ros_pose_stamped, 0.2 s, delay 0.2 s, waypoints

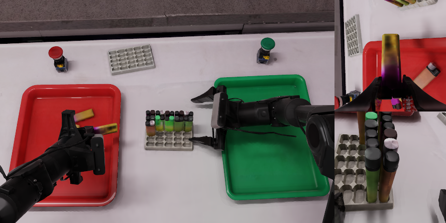R 374 -91 27, 19 83 -52, 98 -15 12, 100. L 312 157 116, 66 -30 -69, -71 2 -70, 22. Camera -2 0 871, 43 -2 -90, -6 -100 0
right_pose: {position: {x: 0.3740, y: -0.0913, z: 0.0271}, orientation: {x: -0.641, y: -0.590, z: -0.404, w: 0.277}}
right_gripper: {position: 0.0995}
left_pose: {position: {x: 0.3121, y: 0.1571, z: 0.1161}, orientation: {x: -0.601, y: 0.695, z: -0.359, w: 0.166}}
left_gripper: {position: 0.0216}

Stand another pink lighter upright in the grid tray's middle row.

right_pose: {position: {x: 0.3739, y: -0.0934, z: 0.0231}, orientation: {x: -0.645, y: -0.596, z: -0.392, w: 0.274}}
right_gripper: {position: 0.0998}
left_pose: {position: {x: 0.3202, y: 0.1265, z: 0.1361}, orientation: {x: -0.481, y: 0.782, z: -0.312, w: 0.246}}
left_gripper: {position: 0.0110}
